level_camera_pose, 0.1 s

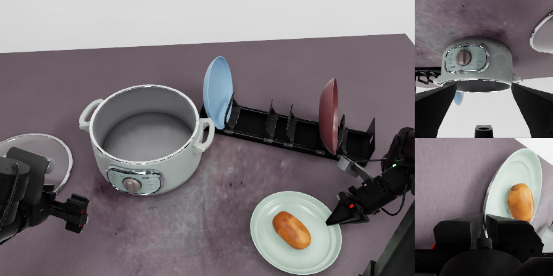R 284 728 384, -65 74 -17, -72 -67 -18, 4. L -251 572 353, 25 68 69, -94 1 33, 77. Camera 753, 1 76 65, 100 -1 0
R571682346435574483428433482004 L437643338525568569406501533077

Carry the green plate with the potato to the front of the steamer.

R571682346435574483428433482000 L438642339527566570406502535078
